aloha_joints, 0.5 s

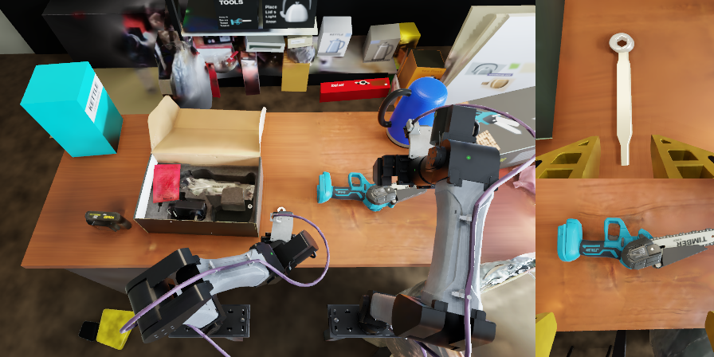R joints -13 78 97 -83 -6 -10, 276 -256 305, 45 1 -89, -2 -100 -2, 93. L joints -60 81 31 -13 -34 -46, 219 18 48, 67 -5 -74, -8 -100 -1, 28. Camera -83 35 923, 49 2 -87, 0 -100 -2
[-1.040, 1.409, 0.534, -0.219, -0.588, -0.811, 0.30, -0.233, 1.358, 1.690, -1.451, -0.113, -0.180, 1.00]

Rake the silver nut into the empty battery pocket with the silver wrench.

[-1.062, 1.483, 0.466, -0.097, -0.603, -0.833, 0.29, -0.233, 1.358, 1.690, -1.451, -0.113, -0.180, 1.00]
